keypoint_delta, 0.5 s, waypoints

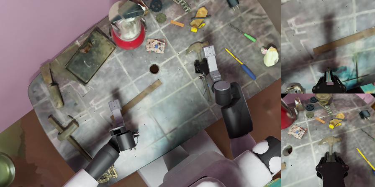R 268 1282 196, -14 82 56, 97 0 23, 28. L -46 1287 -134, 8 99 -9, 94 -4 34, 16. Camera 1298, 0 100 4, 100 0 0

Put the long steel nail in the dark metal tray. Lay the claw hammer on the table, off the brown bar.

R500502502527502505474502492 L500502502486500493516499504
